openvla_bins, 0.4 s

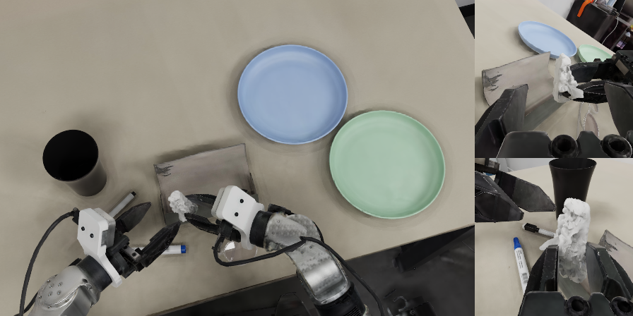R -72 75 873, -91 -24 34, 35 -88 32, 19. L -111 84 841, 68 -58 45, 72 38 -59, 61. Camera 942, 0 -35 -94

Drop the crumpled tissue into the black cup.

127 128 129 128 128 128 0 135 122 133 128 128 128 176
